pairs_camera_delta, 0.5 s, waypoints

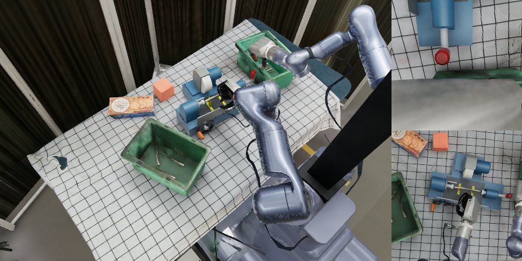R 273 -291 1236, -4 52 85, -47 -76 44, 34, tips -13 92 121, -28 121 144, -27 72 89, -41 85 76, -54 84 63. L 103 -108 1157, -49 51 71, 9 -78 62, 26, tips 1 99 113, 18 123 136, 22 85 85, 38 88 75, 62 88 84. Camera 1081, 0 -53 -85

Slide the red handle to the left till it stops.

R: position x=-22 y=+44 z=+4 rotation rx=+4.2 ry=-0.7 rz=-0.6 grip=+7 thumb thumb_x=+0 thumb_y=+0 thumb_z=+1 index index_x=+0 index_y=+0 index_z=+0 little little_x=+0 little_y=+0 little_z=+0 | L: position x=-4 y=+34 z=-9 rotation rx=-8.8 ry=-1.2 rz=+17.1 grip=+9 thumb thumb_x=+0 thumb_y=+0 thumb_z=+1 index index_x=+0 index_y=+1 index_z=+0 middle middle_x=+0 middle_y=+0 middle_z=+0 ring ring_x=+0 ring_y=+0 ring_z=+0 little little_x=+0 little_y=+0 little_z=+0
